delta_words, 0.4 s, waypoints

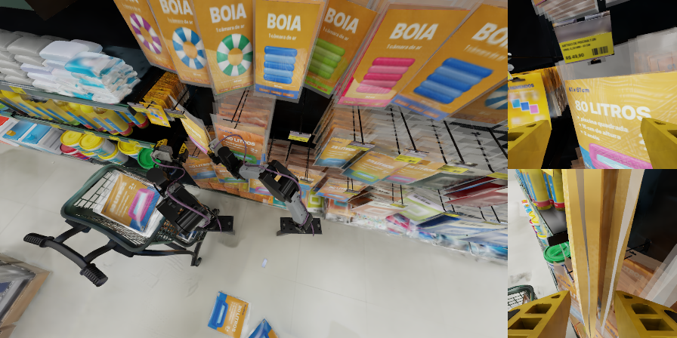R -232 741 469, -68 27 68, 70 0 71, 35. L -367 602 413, 19 -18 97, 97 19 -15, 76. Camera 1731, -1 90 43, 100 1 0

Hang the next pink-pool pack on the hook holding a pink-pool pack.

R right 59 up 102 near 95 tipnear 7 ccw 9 tipleft 6 open 14 L right 20 down 21 away 103 tipnear 2 cw 4 tipright 12 close 6
